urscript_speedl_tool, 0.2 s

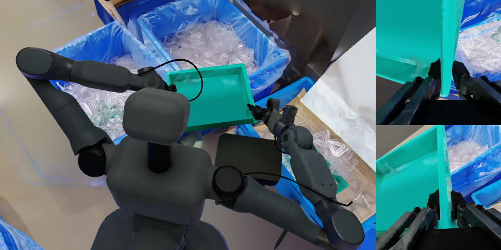R 261 1163 845, -40 44 80, 89 40 23, 17. L -68 1136 888, 21 82 53, -95 29 -9, 16. Camera 1720, 0 84 54, 100 0 0

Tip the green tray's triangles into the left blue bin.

speedl(in_tool([-0.065, 0.056, -0.119, -0.12, -0.02, 0.09]), a=5) # right
rq_move(255) # right
speedl(in_tool([0.089, -0.076, 0.000, 0.05, 0.10, 0.09]), a=5) # left
rq_move(255) # left
